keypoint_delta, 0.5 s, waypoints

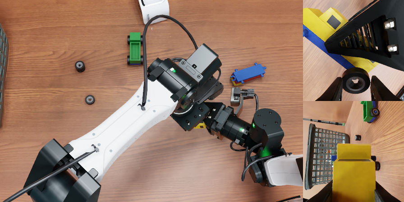R 127 800 261, -81 21 55, 25 97 -1, 32. L 102 754 227, 27 96 2, 65 -17 -74, 27. Camera 916, 2 94 33, 100 -2 0

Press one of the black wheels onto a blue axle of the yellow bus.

R500500500508530500492469500 L505519504490502491495502484
